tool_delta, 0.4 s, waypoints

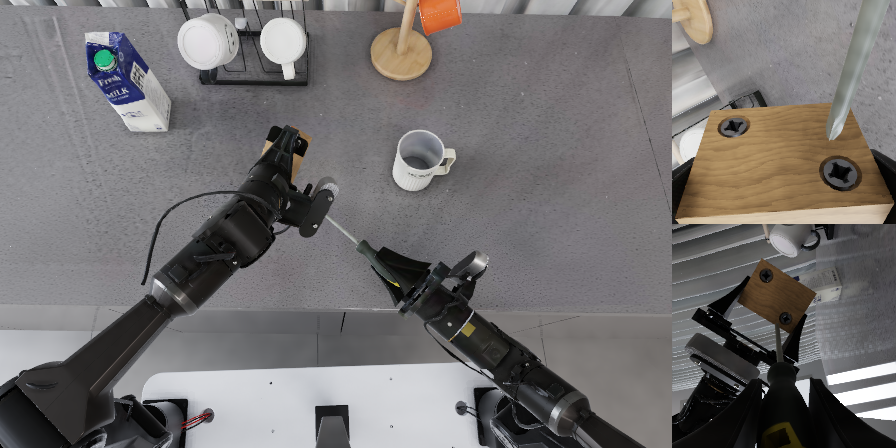R 80 629 157, -75 1 66, -14 97 -18, 27. L -78 613 308, 11 67 74, -41 70 -58, 88. Camera 789, 1 94 33, 100 -1 0

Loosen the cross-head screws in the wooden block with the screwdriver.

R500500500500500500473 L497494497502499500459
